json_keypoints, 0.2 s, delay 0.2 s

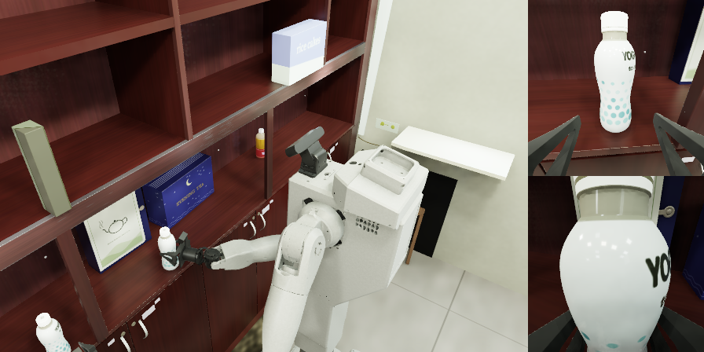R 618 268 92, 93 36 1, 36 -93 0, 56. L 519 781 85, 100 -7 0, -7 -100 -1, 89. Base. Camera -428 1001 1292, 49 -67 -56, -81 -59 0
{"right": {"points": [505.7, 224.1, 90.9, 603.7, 303.1, 91.7, 631.4, 232.2, 91.7]}, "left": {"points": [399.3, 789.2, 85.4, 515.2, 726.2, 84.7, 522.9, 835.4, 85.4]}, "base": [0.0, 0.0, 0.000]}

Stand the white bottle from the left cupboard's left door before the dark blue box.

{"right": {"points": [505.7, 224.1, 90.9, 597.6, 318.9, 91.7, 637.5, 216.4, 91.7]}, "left": {"points": [401.6, 790.8, 82.7, 517.4, 727.7, 81.9, 525.1, 837.1, 82.3]}}
